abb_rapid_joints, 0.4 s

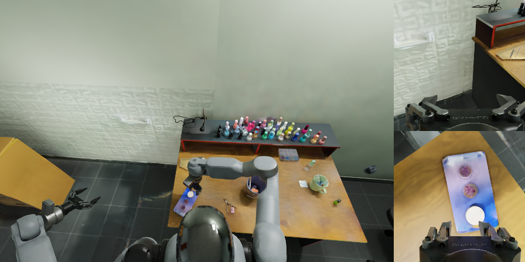R joints 19 77 -75 91 12 -24 -69, 376 60 69, -11 10 -99, 65 76 0, 48. L joints 135 -39 -113 -91 -41 24 75, 307 589 284, 73 -39 -57, -47 -88 0, 102. Camera -69 2 1272, 62 2 -78, 0 -100 -3
T_ROB_R: MoveAbsJ [18.9,77.3,-74.7,90.8,11.5,-24.0,-69.2], vmax, fine, tool0;
T_ROB_R: g_MoveTo 47.9;
T_ROB_L: MoveAbsJ [134.8,-39.3,-112.7,-91.2,-40.6,23.9,75.1], vmax, fine, tool0;
T_ROB_L: g_MoveTo 101.8;

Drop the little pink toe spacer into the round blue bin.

T_ROB_R: MoveAbsJ [21.5,69.5,-77.9,100.6,7.5,-17.6,-69.3], vmax, fine, tool0;
T_ROB_R: g_MoveTo 33.3;
